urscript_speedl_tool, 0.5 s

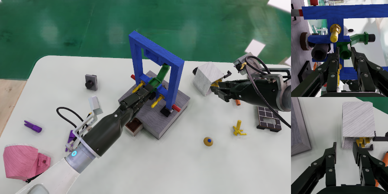R 239 543 339, -34 74 59, 87 0 50, 30. L -4 478 289, 66 0 75, 1 -100 -1, 22. Camera 651, -3 87 49, 100 3 0

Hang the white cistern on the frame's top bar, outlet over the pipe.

speedl(in_tool([0.003, -0.003, 0.045, -0.02, -0.02, 0.00]), a=5) # right
rq_move(175) # right
speedl(in_tool([0.000, 0.000, 0.000, 0.00, 0.00, 0.00]), a=5) # left
rq_move(229) # left
